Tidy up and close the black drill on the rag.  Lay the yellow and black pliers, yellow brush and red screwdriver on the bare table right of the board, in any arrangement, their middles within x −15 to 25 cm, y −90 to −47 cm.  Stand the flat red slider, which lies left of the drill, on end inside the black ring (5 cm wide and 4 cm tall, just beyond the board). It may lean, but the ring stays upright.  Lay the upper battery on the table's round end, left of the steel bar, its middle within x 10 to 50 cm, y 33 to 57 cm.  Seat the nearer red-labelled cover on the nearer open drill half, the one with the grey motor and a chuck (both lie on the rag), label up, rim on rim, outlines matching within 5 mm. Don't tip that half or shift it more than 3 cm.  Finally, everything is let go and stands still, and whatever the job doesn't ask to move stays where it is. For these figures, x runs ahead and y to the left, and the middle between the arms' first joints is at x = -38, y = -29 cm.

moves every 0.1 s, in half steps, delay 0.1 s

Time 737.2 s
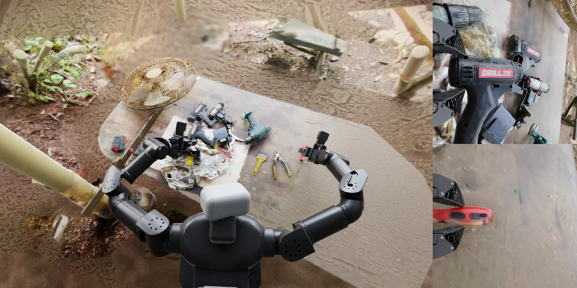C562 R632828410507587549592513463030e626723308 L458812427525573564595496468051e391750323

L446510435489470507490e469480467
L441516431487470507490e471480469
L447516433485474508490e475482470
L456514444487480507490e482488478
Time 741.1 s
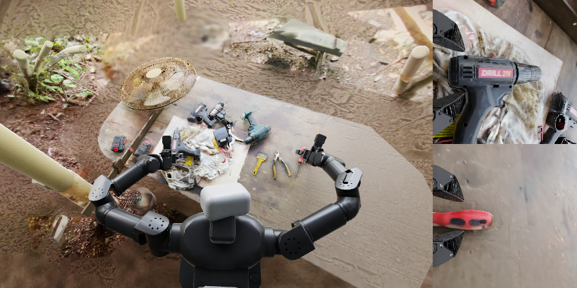C562 R632835410508587549592513463046e625725310 L432827408501582557600500499065e381745311

R504438502500500500540 L502436504502502500527
R502430502500500500540 L500428504502502500527
R503424506502500500536 L500426502502500500520
R500426504502500502518 L500426504502500500508
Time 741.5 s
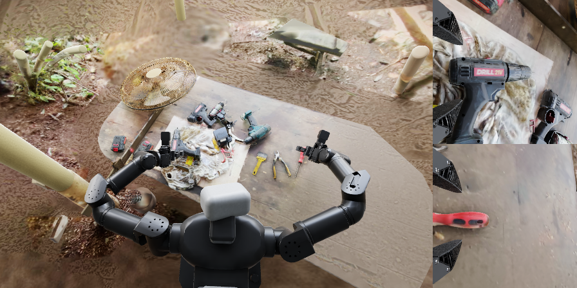C562 R632823409508587548592512463080e627721307 L433815408501582557600500498087e380742310

R500456504502502500507 L500456502
R500484504 L500484504
hold
R502502498
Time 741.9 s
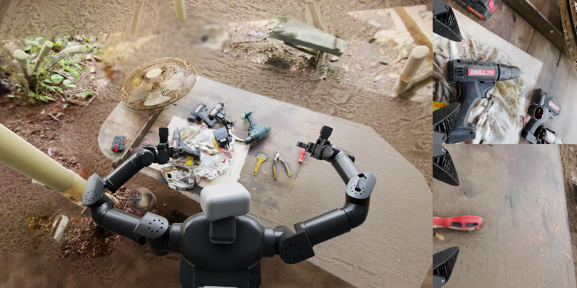C562 R632815410508587549592513462092e628718304 L432807409501582558600500498092e380739310

R502502498
R502502498
R502502498
hold
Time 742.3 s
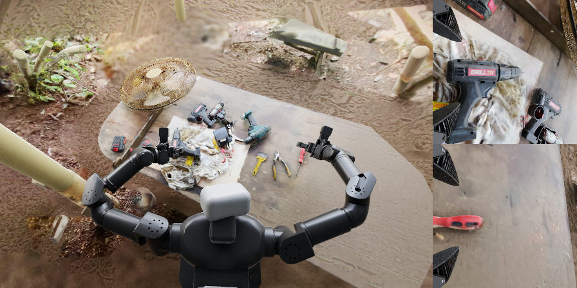C562 R632815410508587549592513462092e628718304 L432807409501582558600500498092e380739310

hold
hold
hold
hold
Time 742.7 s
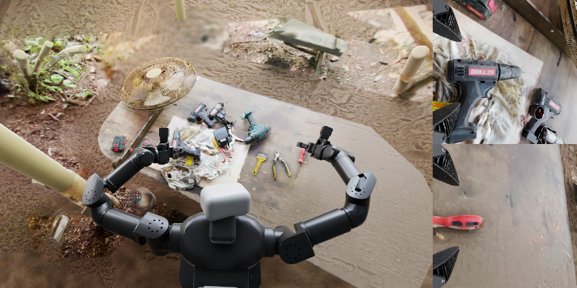C562 R632815410508587549592513462092e628719304 L433807409501582558600500498092e380739310

hold
hold
hold
hold
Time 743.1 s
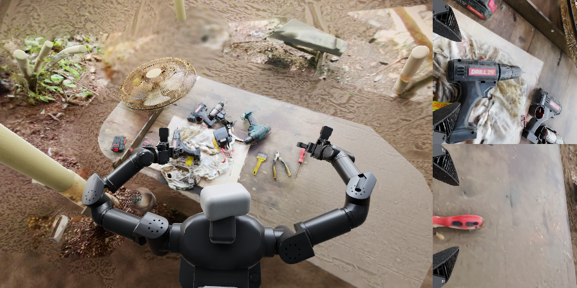C562 R632815410508587549592513462092e628719304 L433807408501582558600500498092e380739310

done
